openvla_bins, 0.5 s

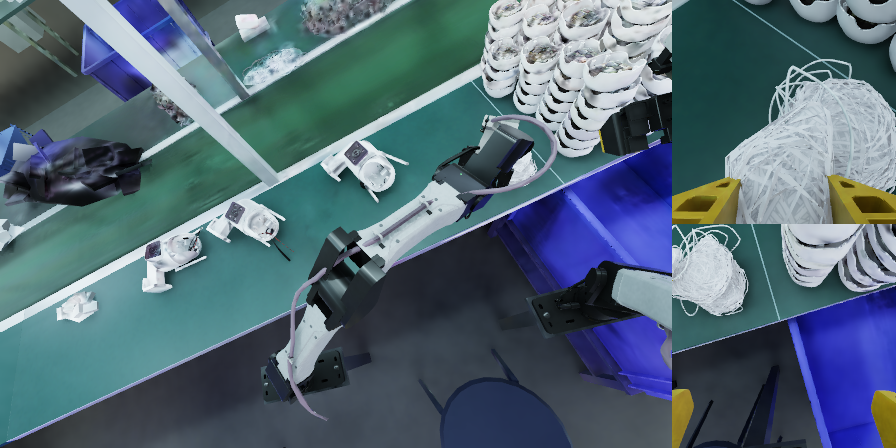R 474 -140 432, 24 -2 97, 95 -19 -24, 93. L 340 -147 644, 50 -43 75, 86 31 -39, 38. Camera 719, -29 -36 -89

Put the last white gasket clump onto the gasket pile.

128 128 128 128 128 128 255 151 120 129 132 134 144 0
